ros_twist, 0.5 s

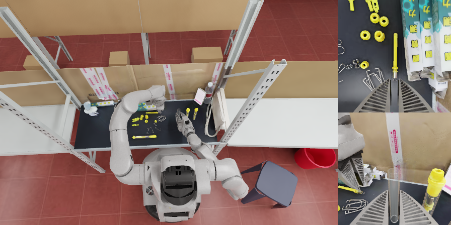R 520 -65 98, 88 24 -42, 26 -96 0, 20. L 579 76 51, 10 -1 -99, 99 -5 10, 15. Camera -173 45 1453, 46 -2 -89, -5 -100 0

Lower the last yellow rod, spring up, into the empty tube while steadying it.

right_twist: {linear: {x: -0.003, y: -0.004, z: -0.018}, angular: {x: 0.00, y: 0.00, z: 0.00}}
right_gripper: {position: 0.016}
left_twist: {linear: {x: 0.000, y: 0.001, z: -0.001}, angular: {x: 0.00, y: 0.00, z: 0.00}}
left_gripper: {position: 0.015}
